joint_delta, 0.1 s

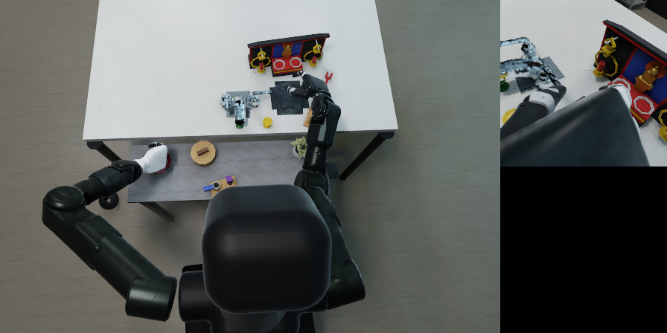R joints -58 -7 -30 31 -70 5 47, 658 -193 157, 57 66 -49, 80 -59 14, 39, tips -30 55 207, -23 108 201, -28 70 135, -50 80 129, -71 91 124. L joints -64 58 -104 11 80 -3 10, 467 311 -15, 42 12 -90, 16 -99 -6, 16, tips 14 65 213, 7 104 209, 19 64 148, 41 72 143, 64 83 142. Camera 33 -11 1188, 30 -2 -95, -6 -100 0

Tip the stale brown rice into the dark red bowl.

R500500500500500500500505t500500500i500499500 L513489498520508509519495t500499500i500500500
